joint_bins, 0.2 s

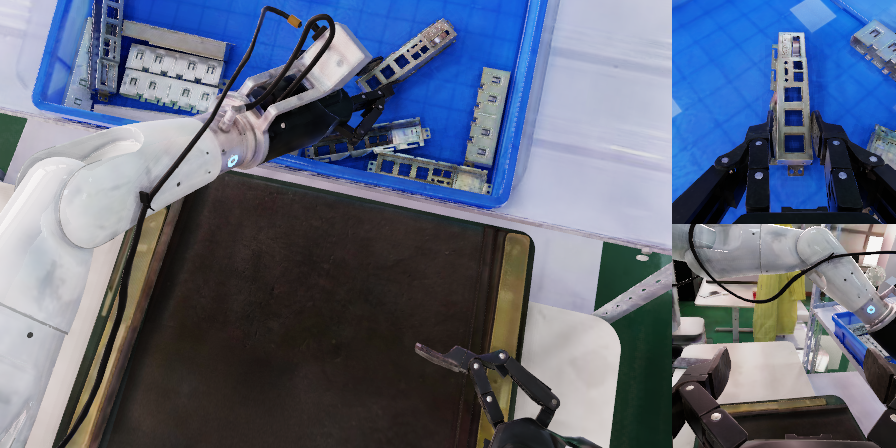R joints 63 -37 -21 74 -41 -82 11, 384 -38 538, 16 98 -9, 98 -16 8, 94. L joints -95 76 47 -31 103 42 -49, 764 47 341, 70 -46 -55, -59 -80 -9, 26. Camera 317 -16 1207, 29 8 -95, 26 -97 0

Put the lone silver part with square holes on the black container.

128 128 128 128 128 128 128 255 119 122 125 126 119 146 139 0
